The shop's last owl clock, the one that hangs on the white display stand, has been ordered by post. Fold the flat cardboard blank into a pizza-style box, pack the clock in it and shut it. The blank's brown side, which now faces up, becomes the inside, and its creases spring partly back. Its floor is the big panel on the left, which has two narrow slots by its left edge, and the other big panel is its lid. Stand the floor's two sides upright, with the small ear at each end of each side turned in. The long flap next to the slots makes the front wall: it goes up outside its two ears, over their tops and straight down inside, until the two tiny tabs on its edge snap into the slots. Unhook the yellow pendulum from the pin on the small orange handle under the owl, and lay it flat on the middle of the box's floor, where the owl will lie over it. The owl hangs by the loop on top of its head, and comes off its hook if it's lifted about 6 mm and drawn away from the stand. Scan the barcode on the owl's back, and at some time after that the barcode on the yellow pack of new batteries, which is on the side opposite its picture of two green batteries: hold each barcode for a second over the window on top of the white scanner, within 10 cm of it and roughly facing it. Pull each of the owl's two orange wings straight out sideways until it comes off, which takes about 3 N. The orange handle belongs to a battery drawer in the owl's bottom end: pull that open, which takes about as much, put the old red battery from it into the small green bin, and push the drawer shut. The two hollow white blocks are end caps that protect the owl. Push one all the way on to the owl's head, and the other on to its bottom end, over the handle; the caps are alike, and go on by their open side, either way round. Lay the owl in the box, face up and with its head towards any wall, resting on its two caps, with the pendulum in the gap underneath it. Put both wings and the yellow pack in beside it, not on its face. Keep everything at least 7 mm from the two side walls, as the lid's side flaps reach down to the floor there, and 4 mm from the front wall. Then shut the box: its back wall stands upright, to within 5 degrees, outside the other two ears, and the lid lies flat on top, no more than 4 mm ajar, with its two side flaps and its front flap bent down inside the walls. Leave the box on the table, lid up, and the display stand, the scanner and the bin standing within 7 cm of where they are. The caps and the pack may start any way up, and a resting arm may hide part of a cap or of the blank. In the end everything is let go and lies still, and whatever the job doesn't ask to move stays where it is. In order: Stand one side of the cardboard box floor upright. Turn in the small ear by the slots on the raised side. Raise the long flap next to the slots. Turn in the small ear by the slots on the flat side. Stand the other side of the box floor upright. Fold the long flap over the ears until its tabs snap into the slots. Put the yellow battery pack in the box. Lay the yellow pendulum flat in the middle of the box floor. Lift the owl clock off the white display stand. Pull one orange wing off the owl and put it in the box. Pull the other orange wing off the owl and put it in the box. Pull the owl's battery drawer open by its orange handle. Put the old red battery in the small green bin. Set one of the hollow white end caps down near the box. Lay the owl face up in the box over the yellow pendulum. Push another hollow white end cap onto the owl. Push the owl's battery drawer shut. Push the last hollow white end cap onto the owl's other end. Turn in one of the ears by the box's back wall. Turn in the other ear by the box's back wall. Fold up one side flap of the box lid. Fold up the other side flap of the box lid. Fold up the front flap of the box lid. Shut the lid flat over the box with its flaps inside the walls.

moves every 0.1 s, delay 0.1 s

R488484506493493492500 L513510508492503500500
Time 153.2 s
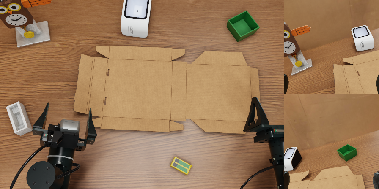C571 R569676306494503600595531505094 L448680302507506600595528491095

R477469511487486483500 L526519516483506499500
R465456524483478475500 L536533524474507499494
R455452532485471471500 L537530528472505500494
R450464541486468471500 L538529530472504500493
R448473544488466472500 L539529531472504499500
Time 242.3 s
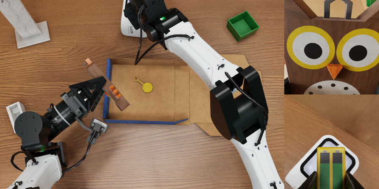C571 R487694388474562574583476550030 L471671315577495564487596523077

R499502500 L498503493
R498502499501500499490 L498504493
R497502499 L498503495
R497503498500500500504 L499500497
R498504497
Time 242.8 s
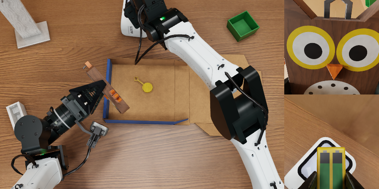C571 R488693388475561575584475548030 L471672313576494564486596524077

R498504498499500500490
R499505498
R501504499499500500504
R501504499
R501504499499500500490
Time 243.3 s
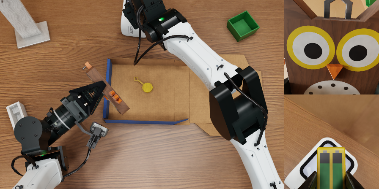C571 R487693388474561575583475549030 L471672313576494564486596525077

R501503499
R500502500499500500504
hold
R500499500500500500490
R500498501
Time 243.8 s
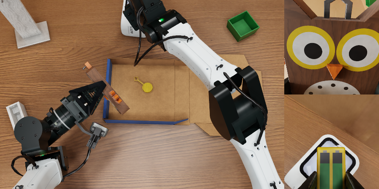C571 R487695388475562575583474549030 L471672313576494564486596525077

R500497501500500500504
R500497501
R499496501501500501490
R499495502
R499495502501500501504
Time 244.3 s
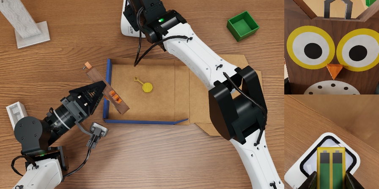C571 R487695388475562574583474549030 L471672313576494564486596525077

R500496501
R499496501501500501490
hold
R500499500500500500504
R509491485499499499500
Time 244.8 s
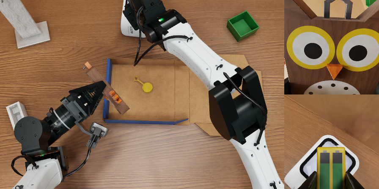C571 R487694388475561575583475549030 L471672313576494564486596525077

R517483470498498499490
R521485449494490497490
R518476439495481499504
R513478435494473499500
R511489432493469498500
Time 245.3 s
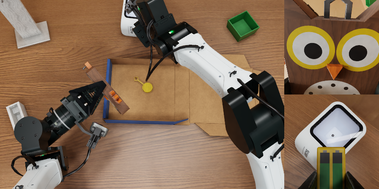C571 R494696369470571564575476561030 L471672313576494564486596525077

R509501430491466497500
R512508429489465496500
R514508429489465497500
R513506428490465498500
R513505427490464499500
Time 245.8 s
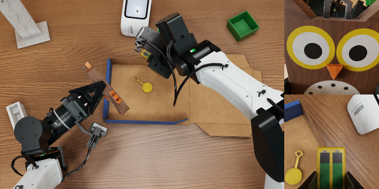C571 R500703341456583534544487589030 L471672313576494564486596525077

R513506426490464499500
R511509438493469500500
R508511449495474502490
R505515466497482503490
R504519477498487503504
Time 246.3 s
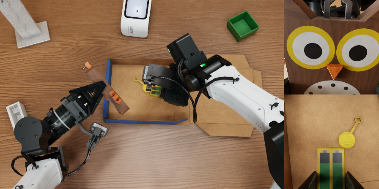C571 R505711319454588507512499599030 L471672313576494564486596525077

R502521487500492503500
R502527490499495503490
R504533489497496501490
R505537487495497500504
R505526488495498500500
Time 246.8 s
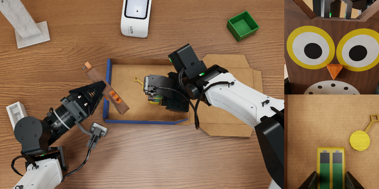C571 R504720319451587508507495600030 L471672313576494564486596525077

R505515489496498501490
R504506490497498501490
R504505491497498501504
R504505491497498501500
R504505491497498501490
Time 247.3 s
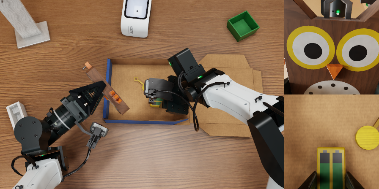C571 R504723318452587506507497600030 L471672313576494564486596525077

R503504492497498501490
R501501495498499501504
R501500497
R501500498499500500490
hold
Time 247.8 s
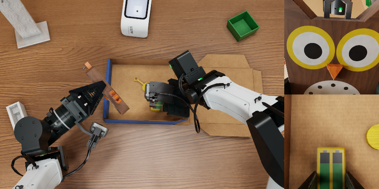C571 R504724316451587503505499600030 L471672313576494564486596525077

R501499501500500500504
hold
R501499501500500500490
hold
R499499501501500500504
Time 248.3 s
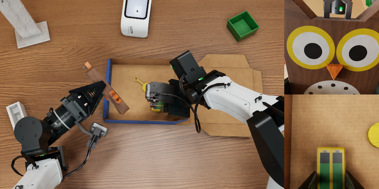C571 R505724315451587502505500600030 L471672313576494564486596525077

hold
R499499501501500500490
R499499501501500500514
R499499501501500500512
R499499501501500500507
